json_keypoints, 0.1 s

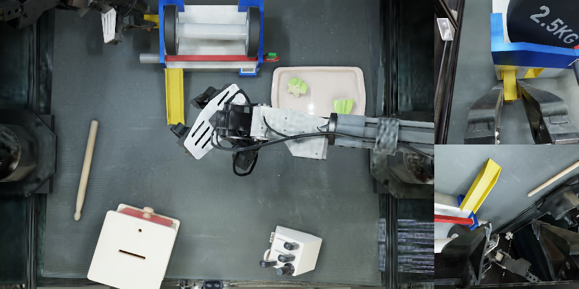R 76 60 160, 11 59 -80, -74 58 33, 56. L 314 145 43, 1 -77 -63, -100 -2 1, 17. Camera -1 1 854, 3 -1 -100, 1 -100 1
{"right": {"points": [62.4, -10.7, 255.4, 104.2, 38.1, 147.1, 47.7, 82.8, 172.3]}, "left": {"points": [312.9, 238.3, 119.3, 295.6, 144.9, 43.7, 332.3, 145.8, 43.2]}}

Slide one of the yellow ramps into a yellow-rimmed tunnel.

{"right": {"points": [62.5, -10.7, 255.5, 104.4, 38.1, 147.2, 47.5, 83.0, 172.6]}, "left": {"points": [312.8, 238.4, 119.2, 301.5, 145.0, 43.6, 326.4, 145.7, 43.2]}}
